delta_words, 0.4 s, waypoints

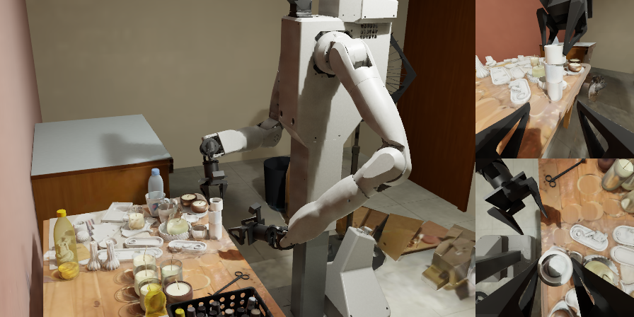R -83 804 1726, 14 87 -47, -96 0 -29, 51. L -1 877 1658, -79 11 61, 61 1 79, 77. Base. Camera 958, 0 34 94, 100 0 0

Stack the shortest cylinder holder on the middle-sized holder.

R right 0 tipaway 0 open 34 L right 0 tipaway 0 open 1
